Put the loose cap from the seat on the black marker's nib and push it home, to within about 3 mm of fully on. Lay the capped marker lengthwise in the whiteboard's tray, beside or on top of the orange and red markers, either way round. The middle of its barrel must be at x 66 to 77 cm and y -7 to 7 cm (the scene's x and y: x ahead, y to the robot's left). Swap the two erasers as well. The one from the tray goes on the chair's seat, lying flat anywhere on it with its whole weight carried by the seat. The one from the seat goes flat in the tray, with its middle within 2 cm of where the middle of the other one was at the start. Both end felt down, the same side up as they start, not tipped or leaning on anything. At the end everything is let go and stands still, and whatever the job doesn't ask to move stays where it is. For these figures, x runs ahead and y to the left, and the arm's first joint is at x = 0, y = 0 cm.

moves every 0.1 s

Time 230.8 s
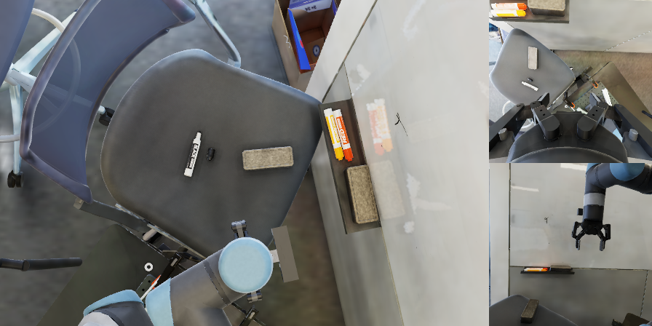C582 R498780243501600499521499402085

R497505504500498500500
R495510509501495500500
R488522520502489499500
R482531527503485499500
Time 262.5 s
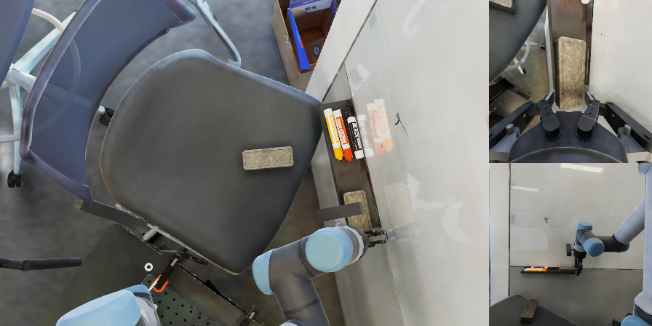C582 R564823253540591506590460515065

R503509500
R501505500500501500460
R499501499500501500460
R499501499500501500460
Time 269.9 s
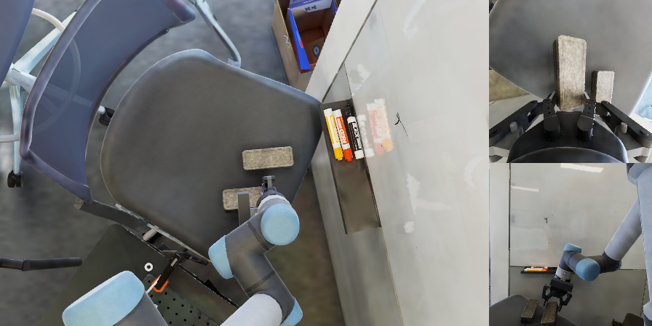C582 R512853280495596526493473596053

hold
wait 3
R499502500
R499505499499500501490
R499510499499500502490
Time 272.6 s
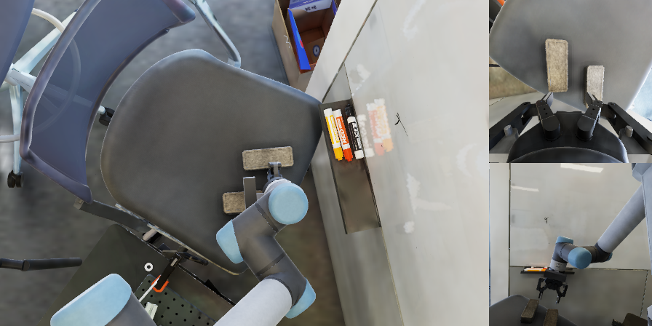C582 R516846287496598517493482598071

R523495554489500494508
R522497550490499495508
R515499537493499496506
R510500525495500498500
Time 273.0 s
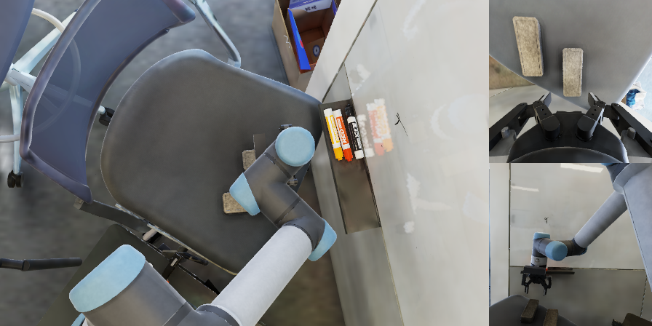C582 R524845304501600506492494599078

R504500510
R502500505
hold
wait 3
R499505500
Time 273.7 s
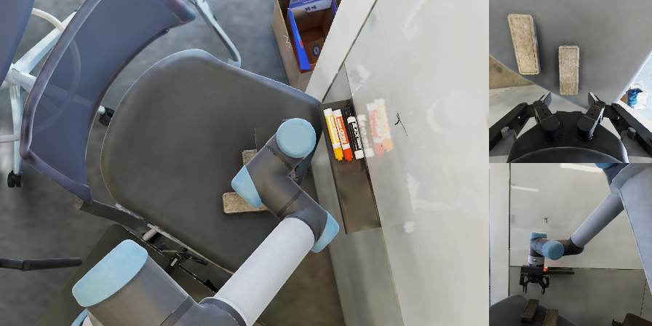C582 R525845305502600505492495600078

R499509500
R499518499500500500488
R499523499500499500488
R498525499499499500490
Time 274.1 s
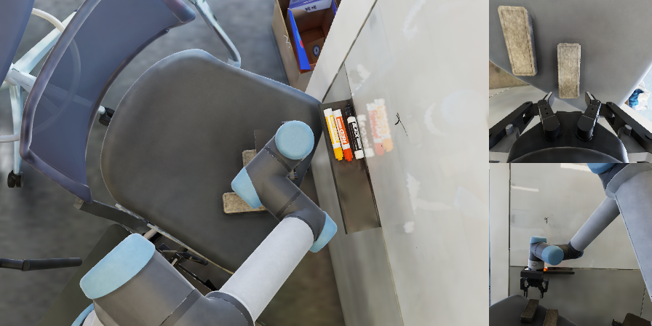C582 R524851306502600505492495600066

R499522500
R499516499
R500511499
R499506499500500500460
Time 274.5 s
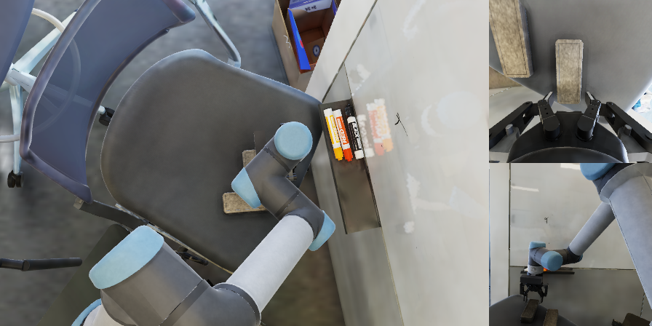C582 R524856306502600504491496600065

R499504499500500500460
R499502499500500500460
R499502499500500500460
R499502499500500500460
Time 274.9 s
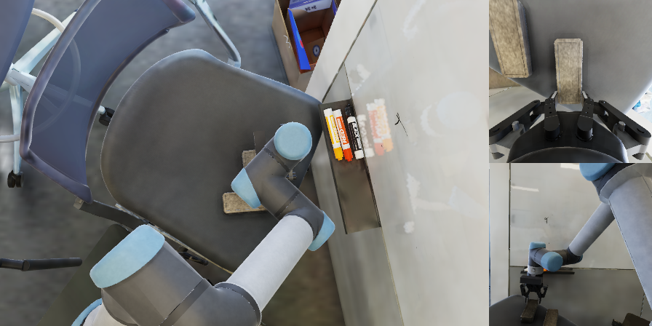C582 R524856306502600505491496600047

R499501499500500500460
R499501499500500500460
hold
hold
